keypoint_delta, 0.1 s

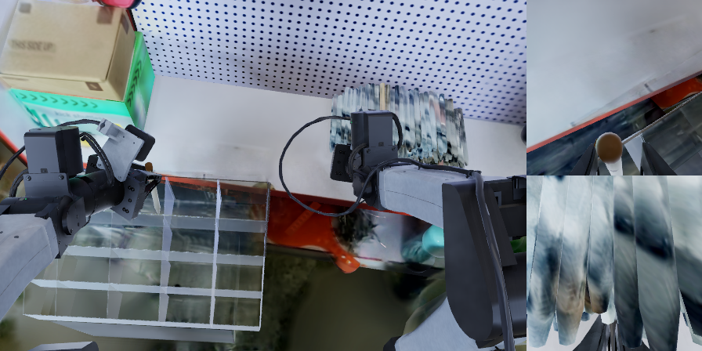R 208 687 400, 9 78 62, 99 0 -14, 7. L -169 614 316, 44 67 60, 85 -8 -53, 27. Camera 701, 4 89 46, 100 -4 0

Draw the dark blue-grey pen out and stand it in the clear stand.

R496503476512503494497502495 L497477495506500496498502500
